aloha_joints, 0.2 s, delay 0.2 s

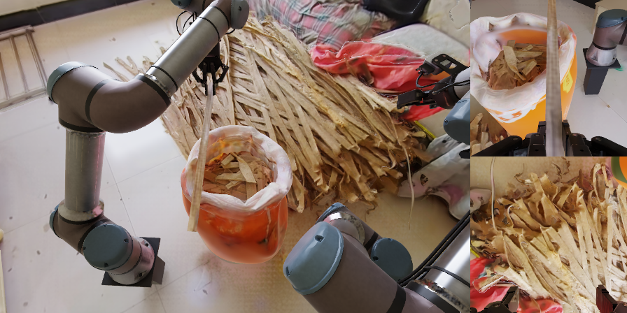R joints 46 -127 110 -95 -69 -42, 379 -442 745, 51 1 -86, -4 100 -1, 88. L joints 61 -56 48 -45 -112 -20, 505 150 634, -66 -7 -75, -2 100 -7, 21. Camera -150 50 1265, 53 0 -85, 5 -100 2
[1.064, -0.983, 0.836, -0.785, -1.957, -0.350, 0.24, 0.796, -2.214, 1.919, -1.662, -1.208, -0.732, 1.00]

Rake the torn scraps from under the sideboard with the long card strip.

[1.117, -0.992, 0.834, -0.779, -1.932, -0.343, 0.00, 0.796, -2.214, 1.919, -1.662, -1.208, -0.732, 1.00]
